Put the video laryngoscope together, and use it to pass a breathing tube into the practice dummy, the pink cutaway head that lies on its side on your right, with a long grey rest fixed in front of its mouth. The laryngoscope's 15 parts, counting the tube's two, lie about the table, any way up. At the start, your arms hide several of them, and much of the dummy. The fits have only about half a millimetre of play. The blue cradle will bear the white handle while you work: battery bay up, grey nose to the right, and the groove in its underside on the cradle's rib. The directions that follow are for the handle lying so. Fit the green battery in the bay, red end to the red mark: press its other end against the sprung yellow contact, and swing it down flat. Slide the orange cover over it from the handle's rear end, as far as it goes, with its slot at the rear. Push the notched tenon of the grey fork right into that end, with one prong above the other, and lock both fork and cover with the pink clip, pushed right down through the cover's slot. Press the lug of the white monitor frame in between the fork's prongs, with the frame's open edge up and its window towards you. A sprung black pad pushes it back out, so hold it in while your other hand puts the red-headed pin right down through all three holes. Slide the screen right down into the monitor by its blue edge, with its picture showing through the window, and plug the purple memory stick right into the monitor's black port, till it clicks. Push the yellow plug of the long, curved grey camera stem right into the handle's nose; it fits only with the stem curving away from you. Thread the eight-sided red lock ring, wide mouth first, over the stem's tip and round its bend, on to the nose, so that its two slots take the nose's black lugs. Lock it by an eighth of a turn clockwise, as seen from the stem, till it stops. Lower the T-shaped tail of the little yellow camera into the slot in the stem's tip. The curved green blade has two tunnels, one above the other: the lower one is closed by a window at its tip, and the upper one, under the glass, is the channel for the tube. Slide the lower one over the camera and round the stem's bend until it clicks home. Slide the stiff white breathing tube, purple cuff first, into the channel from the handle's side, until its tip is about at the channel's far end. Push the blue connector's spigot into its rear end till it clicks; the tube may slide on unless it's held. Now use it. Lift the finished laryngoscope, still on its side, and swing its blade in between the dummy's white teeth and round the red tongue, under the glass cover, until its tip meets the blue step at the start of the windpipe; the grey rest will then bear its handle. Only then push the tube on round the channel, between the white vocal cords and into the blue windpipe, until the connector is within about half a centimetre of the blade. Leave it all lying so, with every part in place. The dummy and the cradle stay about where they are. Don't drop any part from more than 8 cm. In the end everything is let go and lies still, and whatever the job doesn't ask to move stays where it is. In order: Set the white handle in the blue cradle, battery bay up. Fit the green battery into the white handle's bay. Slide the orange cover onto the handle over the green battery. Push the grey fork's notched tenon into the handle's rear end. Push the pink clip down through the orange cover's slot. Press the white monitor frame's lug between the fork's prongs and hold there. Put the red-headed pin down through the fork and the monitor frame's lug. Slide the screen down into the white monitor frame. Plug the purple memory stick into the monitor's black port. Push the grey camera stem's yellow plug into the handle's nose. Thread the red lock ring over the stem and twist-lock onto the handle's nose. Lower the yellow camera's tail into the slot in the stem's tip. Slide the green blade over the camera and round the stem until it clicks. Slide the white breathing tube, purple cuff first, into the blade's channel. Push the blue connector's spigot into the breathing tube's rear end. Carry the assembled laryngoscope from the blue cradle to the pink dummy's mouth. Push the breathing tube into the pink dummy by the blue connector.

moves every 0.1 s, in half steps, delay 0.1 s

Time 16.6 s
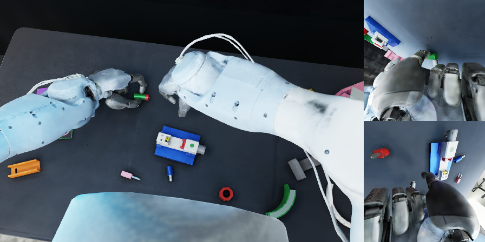C571 R500680326518597485542479412032e562586269 L474689337550586494510501599017e410603263

hold
hold
R528490493496508509500 L505486476502500497500
R555482487490518517500 L511470453504500495500
R592470484484530525500 L513450430505500494500
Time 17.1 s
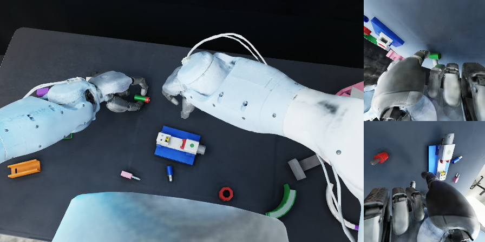C571 R504679324513597482539478411032e568585268 L475687333552585494511500599017e407601261

R612464477479538534500 L519438409504500491500
R615464477478546536500 L528440403507500488500
R603468473476548532500 L537446405508502486500
R580476470474556531500 L549460409508502483500
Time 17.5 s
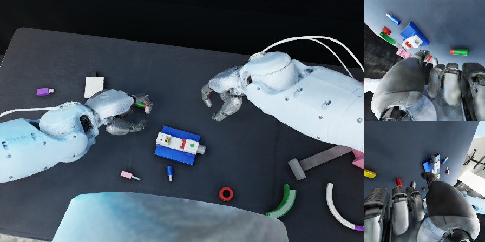C571 R526672319482593467518470406032e591584258 L481676314558581497511495599017e395595254

R561484466471564528500 L558470413509502482500
R528498466469570524500 L559498442509504482500
R500506470467574520500 L556520475508502483500
R460520477464574515500 L546530495506502489500
